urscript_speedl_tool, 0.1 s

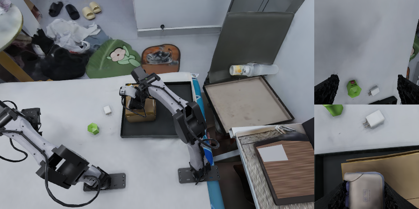R -147 826 449, -53 85 -2, 9 8 99, 43. L -538 732 309, -21 90 39, -11 -42 90, 78. Camera 959, -2 88 48, 100 2 0

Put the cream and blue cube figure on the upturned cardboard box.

speedl(in_tool([-0.022, 0.000, 0.035, 0.00, -0.03, 0.00]), a=5) # right
rq_move(151) # right
speedl(in_tool([0.000, 0.000, 0.000, 0.00, 0.00, 0.00]), a=5) # left
rq_move(44) # left
